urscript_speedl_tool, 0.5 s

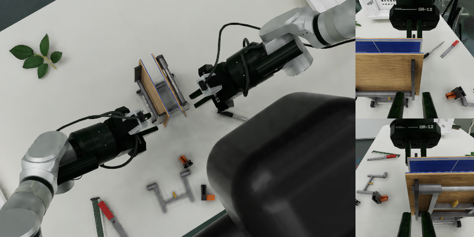R 48 1036 210, -77 51 -39, -46 0 89, 12. L -71 1037 149, 77 50 40, 46 0 -89, 23. Camera 1167, 0 99 16, 100 0 0

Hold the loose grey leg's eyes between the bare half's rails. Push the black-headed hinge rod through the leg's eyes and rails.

speedl(in_tool([0.006, 0.000, -0.024, 0.00, 0.00, 0.00]), a=5) # right
rq_move(224) # right
speedl(in_tool([0.007, 0.000, -0.024, 0.00, 0.00, 0.00]), a=5) # left
rq_move(183) # left
